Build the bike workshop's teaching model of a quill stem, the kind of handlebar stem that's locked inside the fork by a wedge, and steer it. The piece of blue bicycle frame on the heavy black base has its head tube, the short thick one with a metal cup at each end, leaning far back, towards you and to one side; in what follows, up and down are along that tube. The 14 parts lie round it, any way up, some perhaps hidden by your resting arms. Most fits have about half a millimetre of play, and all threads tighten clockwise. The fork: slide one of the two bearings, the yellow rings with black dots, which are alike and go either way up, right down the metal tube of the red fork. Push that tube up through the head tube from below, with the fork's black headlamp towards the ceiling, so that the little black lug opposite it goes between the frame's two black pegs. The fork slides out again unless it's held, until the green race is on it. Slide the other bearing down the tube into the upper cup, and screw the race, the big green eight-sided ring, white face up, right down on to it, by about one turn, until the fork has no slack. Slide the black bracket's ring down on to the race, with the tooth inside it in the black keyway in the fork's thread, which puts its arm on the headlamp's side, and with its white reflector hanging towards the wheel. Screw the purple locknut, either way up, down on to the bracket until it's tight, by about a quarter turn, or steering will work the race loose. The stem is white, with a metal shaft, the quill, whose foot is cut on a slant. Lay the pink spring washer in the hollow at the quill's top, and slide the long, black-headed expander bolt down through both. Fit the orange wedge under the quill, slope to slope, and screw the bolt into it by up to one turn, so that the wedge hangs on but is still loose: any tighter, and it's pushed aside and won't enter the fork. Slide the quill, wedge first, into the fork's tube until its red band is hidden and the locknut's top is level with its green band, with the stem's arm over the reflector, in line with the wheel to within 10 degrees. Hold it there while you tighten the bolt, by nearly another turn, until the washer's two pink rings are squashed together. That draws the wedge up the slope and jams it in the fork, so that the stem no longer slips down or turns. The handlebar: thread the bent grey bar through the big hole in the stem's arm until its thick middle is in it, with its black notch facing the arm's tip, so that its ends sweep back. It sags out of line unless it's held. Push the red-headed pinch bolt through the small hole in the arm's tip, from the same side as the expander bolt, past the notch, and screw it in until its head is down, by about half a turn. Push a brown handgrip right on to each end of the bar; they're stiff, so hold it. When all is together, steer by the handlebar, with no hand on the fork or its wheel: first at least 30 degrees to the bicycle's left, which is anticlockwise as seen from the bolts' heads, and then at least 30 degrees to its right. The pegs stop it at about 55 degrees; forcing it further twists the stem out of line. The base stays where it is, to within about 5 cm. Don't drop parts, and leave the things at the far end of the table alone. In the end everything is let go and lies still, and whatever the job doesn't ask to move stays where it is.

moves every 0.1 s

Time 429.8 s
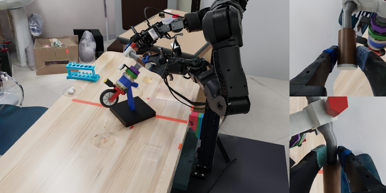C533 R482625528436516425444423532015e567607574 L497623498411512543527591530025e560618426

L495499506
L496499505
L496499505
L495499506
L496498506
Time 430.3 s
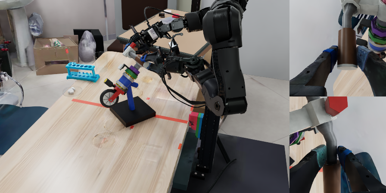C533 R481625529434516426445423532015e567607574 L495623499411513543528591530025e559620428

R501500497 L495497506
R502501497 L500500500500500500490
R502500496 L500500500
R502500496
R502500496
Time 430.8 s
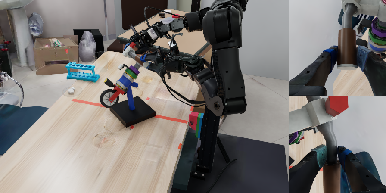C533 R481625529434516427445423532015e567607574 L495623500410513542528591531025e559620429

R502500496
R502500496 L500500500
R502500496 L501500499
R502500496 L501500499500500500516
R502500497 L500500499499500500516
R501500497 L500500500500500500513
R499501502
hold
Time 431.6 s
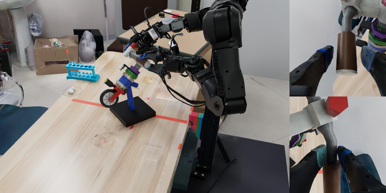C533 R482625528436516425444423531015e567607574 L495622500410513543528591531039e560620428

hold
L510500492
L520499485500499500500
L518504472502494498500
L511511463505490495500
L500514462505488496500
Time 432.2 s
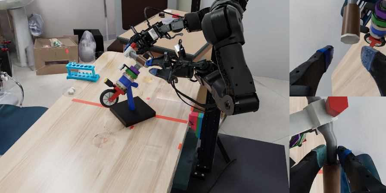C533 R482625528436516425444423531015e567607574 L501623490408512536526589537039e565614422

L492515465505488496500
L491513473503490497500
L493509481501493498500e509496499
L497505491500497498500e509498501
L500503496
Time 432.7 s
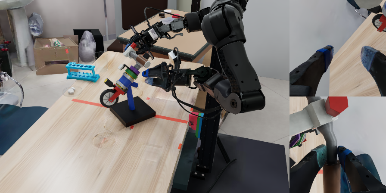C533 R482625528436516425444423532015e567607574 L498628478404515523524586545039e567611419

L501502499
hold
hold
R500497496505495503490
R500494493509491506490
R500494490512488507490
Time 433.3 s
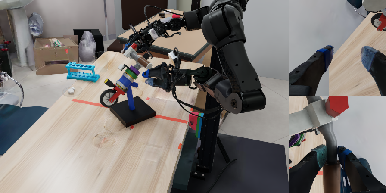C533 R482624526441519422447418521015e565605574 L498628478404515523524586545039e567611419

R500494490512488507490
R501495490512488507490
R502495490511488507490
R502496489511488507490
R502496489512489507490
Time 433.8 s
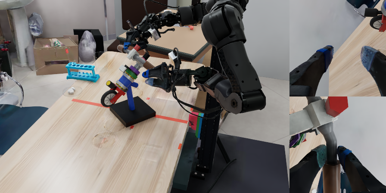C533 R483622522453528416455411496015e559602574 L498628478404515523524586545039e567611419

R503497490512489507490
R504497489512488507490
R504498490512488508490
R504499490512488508490
R503500494508493504490
